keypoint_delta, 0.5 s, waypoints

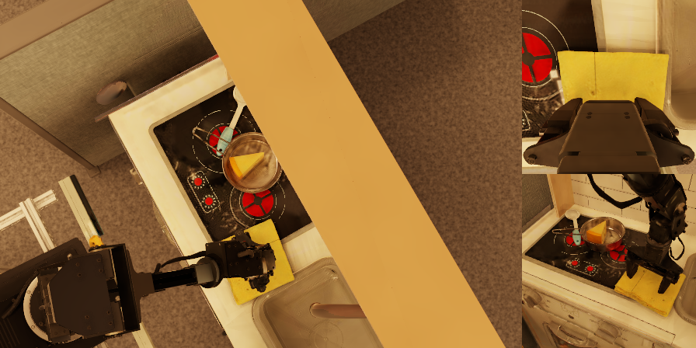R -14 1278 42, -2 100 5, 38 6 -92, 56. Camera 1296, 0 99 14, 100 0 0

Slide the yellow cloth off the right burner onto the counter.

R476500493493498500500500503
